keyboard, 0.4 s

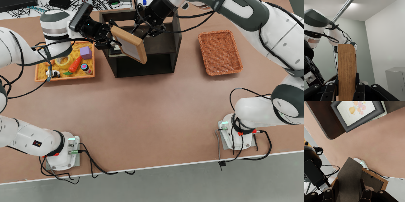R -61 602 480, -66 70 -29, 75 55 -36, 42. L -129 584 436, 84 -22 -51, -48 16 -86, 29. Camera 1113, -1 95 31, 100 1 0

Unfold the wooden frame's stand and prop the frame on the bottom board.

R> f1 x34 L> x29
